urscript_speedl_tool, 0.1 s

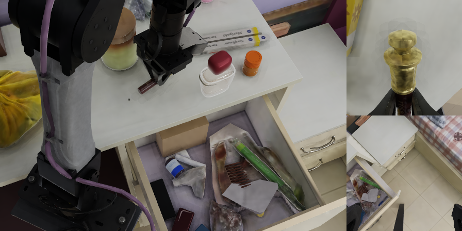R 415 401 255, 19 88 44, 91 1 -41, 90. L -25 677 450, -12 99 -11, 65 -1 -76, 15. Camera 716, 1 88 47, 100 -1 0

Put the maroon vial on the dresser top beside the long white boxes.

speedl(in_tool([0.000, 0.000, 0.000, 0.00, 0.00, 0.00]), a=5) # right
rq_move(0) # right
speedl(in_tool([0.003, 0.001, 0.012, 0.00, 0.00, 0.00]), a=5) # left
rq_move(226) # left
